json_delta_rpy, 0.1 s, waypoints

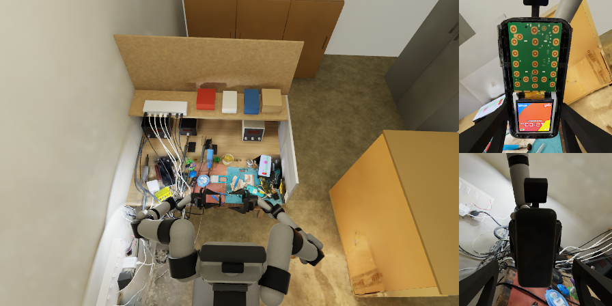R 327 6 173, -8 99 8, 83 2 55, 69. L 342 72 147, 3 -100 0, -84 -2 -53, 48. Camera -110 21 1369, 51 0 -86, 5 -100 3

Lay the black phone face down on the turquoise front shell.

{"right": {"position": {"x": -0.9, "y": 20.0, "z": 5.0}, "rotation": {"roll": 0.3, "pitch": 0.1, "yaw": 0.2}, "grip": 0.71}, "left": {"position": {"x": -0.1, "y": -0.3, "z": 0.1}, "rotation": {"roll": -0.1, "pitch": -0.4, "yaw": 0.4}, "grip": 0.40}}
